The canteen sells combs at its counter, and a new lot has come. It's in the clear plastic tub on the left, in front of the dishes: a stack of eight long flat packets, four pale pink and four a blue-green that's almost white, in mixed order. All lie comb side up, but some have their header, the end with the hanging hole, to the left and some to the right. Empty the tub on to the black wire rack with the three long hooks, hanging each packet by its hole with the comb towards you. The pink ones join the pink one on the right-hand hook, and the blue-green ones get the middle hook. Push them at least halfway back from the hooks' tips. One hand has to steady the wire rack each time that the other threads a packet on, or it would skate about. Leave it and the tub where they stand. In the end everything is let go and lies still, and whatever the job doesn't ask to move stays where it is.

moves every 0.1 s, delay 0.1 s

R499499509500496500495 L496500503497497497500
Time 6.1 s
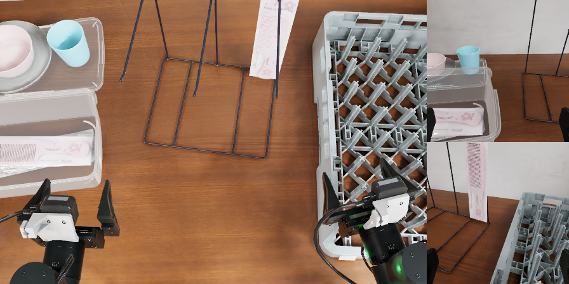C569 R556675308474510596596495526095 L446676299502511599600498498095

R497498517500492501495 L493500505495494495500
R494504529497486501488 L487498509491490491500
R488508534496480501491 L483489511492486488500
R485509537495476501487 L480482513492483486500
R483500537498474502491 L478483514492481485500
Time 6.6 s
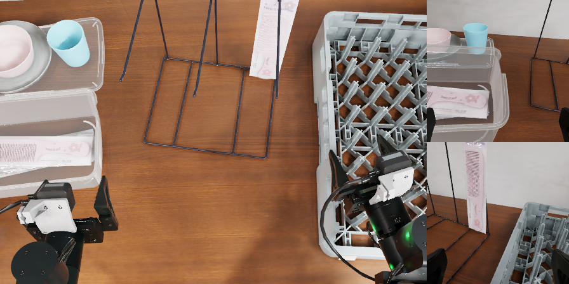C569 R557674319466509594594496534080 L442681301495527596599491507095

R483489539502474502488 L478484514492481485494
R484490539502474502492 L477487514491481485494
R484489539503474501488 L477487514491480485495
R486490538503475501491 L476485515492480485500
R486491538504476502487 L476485515493479486500
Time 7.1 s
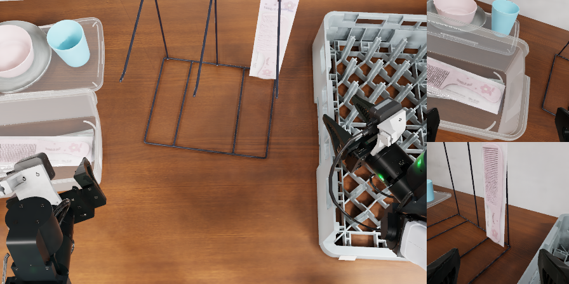C569 R552675337440510579580500560060 L436681306483547586593478531089

R487492538505476502491 L476485515493479486500
R487496537503477502487 L476486515492479486500
R486498536503477502491 L475486516492479486500
R485500536502477502487 L476485517493479487495
R484504536501477502491 L477485517493480487495
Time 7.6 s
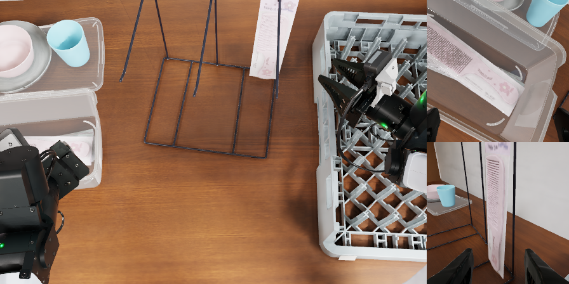C569 R548674355421506561561498579038 L428682310475568569578472556087

R483506535501477502488 L477487517493480487500
R480506534501476502492 L477488518493480487500
R480508533500476503489 L479490518493480487500
R480508533499476503492 L481492518493481487500
R485507519497483502500 L482495519493481486500
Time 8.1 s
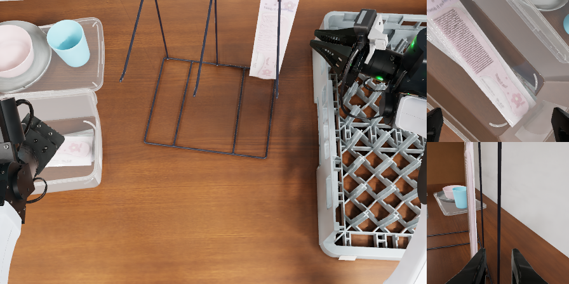C569 R543676372408502538538496592019 L420681314473584547557475578084

R489505505497489501500 L482497519492481486500
R493501497499494501500 L483502518492481486495
R495500499500496501500 L483505518492480487495
R495502500498497501500 L485511517492480487500
R496504501497497501500 L486516517492480487500
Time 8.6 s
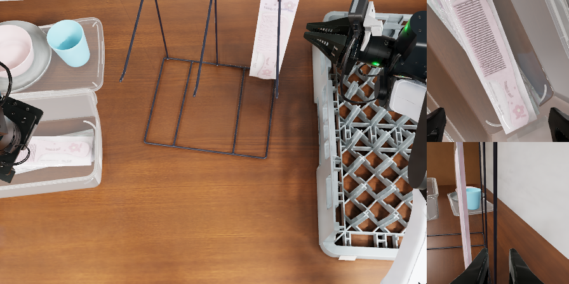C569 R541677375404502529529497596017 L414684319481595525534483592079

R496504501 L488524515492481488500
R497502500 L491527513492483489500
L493525510494485491500
L494520509496487492500
L495515508497489494500
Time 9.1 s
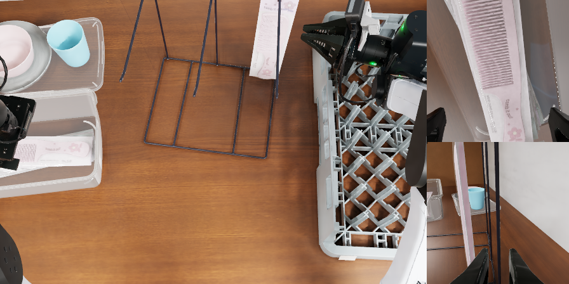C569 R540678375404502527527500596017 L411696323492599508514493599079

L495512508498491495500
L496510507498492496500
L495508506499493497500
L495507506499494497500
L494507505499494497500
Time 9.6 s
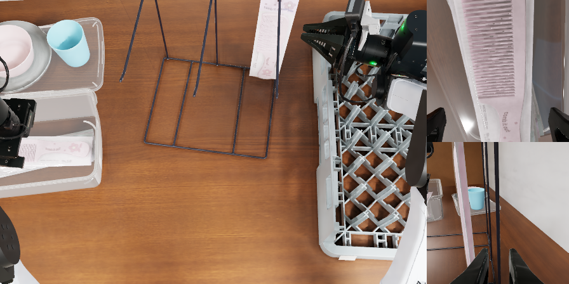C569 R540678375404501526526500596017 L411702324497600503507498600079

L494507505499494498500
L495507505499494498500
L496504505499495498500
L496502505500496499500
L495500505501496499500
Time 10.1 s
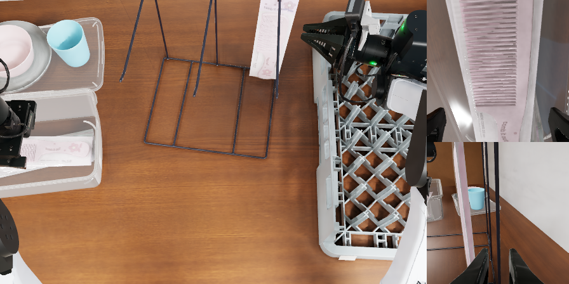C569 R540678375404501526526500596017 L410705324499600500503500600079

L495499504501497500500
L495499504501497500500
L495499504501497500500
L496500504
L498500502
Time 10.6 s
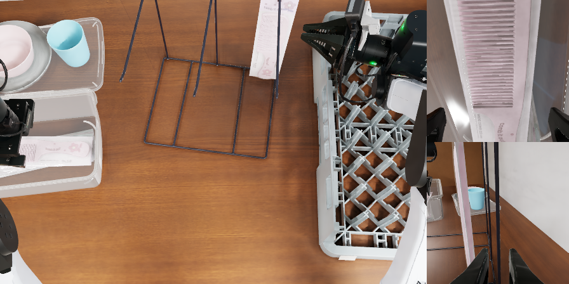C569 R540678375404501526526500596017 L409704325499600501501499600079

hold
hold
hold
R494500502 L500503500
R488500504501500499500 L500506499
R480500506 L500509499
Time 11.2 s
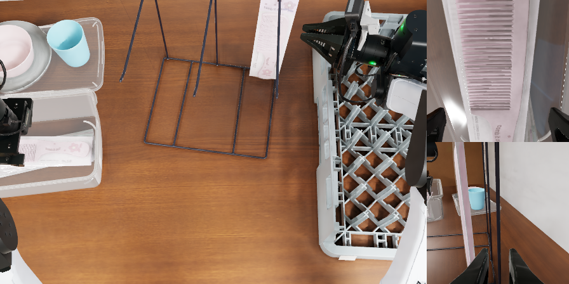C569 R539677375403501526526500597017 L409705325499600501500499600079

R478501508502501499500 L500512498
R482502509 L501513497
R487504510500503500500 L502515494
R490504510500504500500 L503516493
R492504509499503500500 L503515493
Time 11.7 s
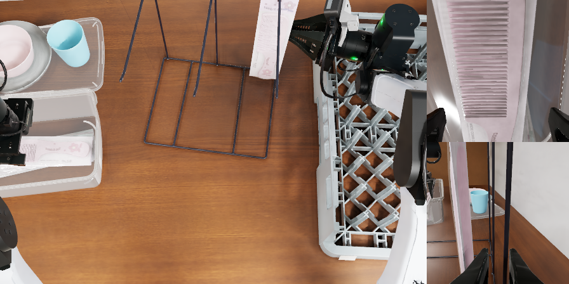C569 R530677376403502524524497597017 L408707326499600502500498600079

R494502507 L503513493
R494502507 L502510494
R494503507 L502509494
R493504507499503500500 L502508494
R493505506498503500500 L502508494
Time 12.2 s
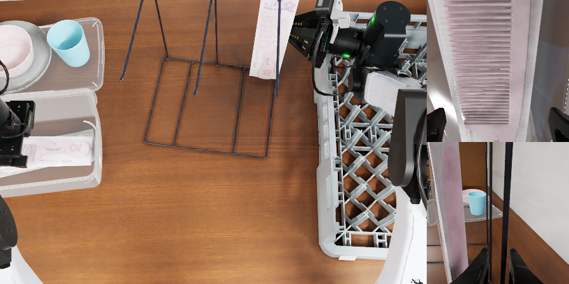C569 R527676377403501524524496597017 L409708326499600501500499600079

R497505506498503500500 L502508494
R500504505 L502506496
R502504505 L501503498
R502505504
R502505504
